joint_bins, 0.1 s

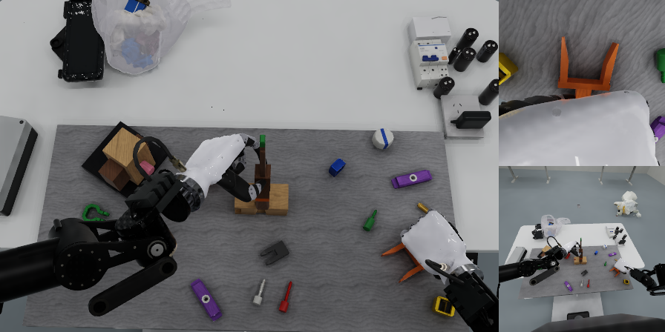R joints 79 -43 -62 99 -113 -27 -43, 351 -315 42, 3 1 -100, 80 60 3, 17, tips -55 116 184, -63 160 203, -63 120 151, -83 124 141, -103 129 132. L joints -63 20 -7 -91 59 21 34, 440 -13 202, -2 -85 -52, 100 -1 -1, 26, tips 36 114 188, 39 177 198, 43 127 147, 64 131 139, 85 135 132. Camera 150 3 977, 36 1 -93, 2 -100 0

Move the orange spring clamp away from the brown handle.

125 124 134 128 126 131 130 83 128 128 128 128 128 128 128 128 128 128 128 128 128 128 128 128 128 128 128 128 128 128 0 128 128 128 128 128 128 128 128 128 128 128 128 128 128 128
